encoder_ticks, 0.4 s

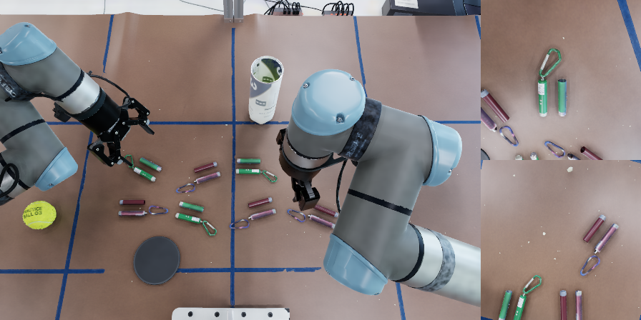R joints 31 -54 114 -111 110 143, 373 -130 182, 0 -1 -100, -97 -24 0, 87. L joints -47 -117 -89 -117 -143 -128, 470 203 124, -20 -37 -91, 88 -48 0, 87. Camera 186 -20 795, 35 -1 -94, -2 -100 1
2396,1429,3350,788,3302,3675,87,1511,717,1032,712,425,589,87

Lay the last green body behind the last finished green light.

done
